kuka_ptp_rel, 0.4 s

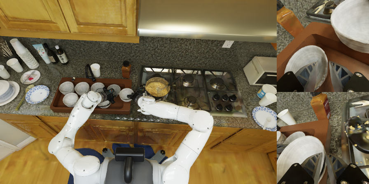R joints 25 -55 -29 -107 149 -2 -40, 570 5 131, 70 33 -64, 15 -94 -31, 4. L joints 43 -40 -53 -95 -20 46 -42, 606 146 75, 61 -45 -65, -75 -58 -31, 22. Camera -81 -24 1113, 56 -1 -83, 2 -100 2

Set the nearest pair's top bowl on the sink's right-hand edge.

R: PTP_REL {A1 0.03, A2 0.01, A3 0.03, A4 0.31, A5 0.24, A6 0.83, A7 0.28}
R: GRIP(26.3)
L: PTP_REL {A1 0.80, A2 -0.58, A3 0.25, A4 0.22, A5 0.27, A6 -0.46, A7 1.11}
L: GRIP(0.0)
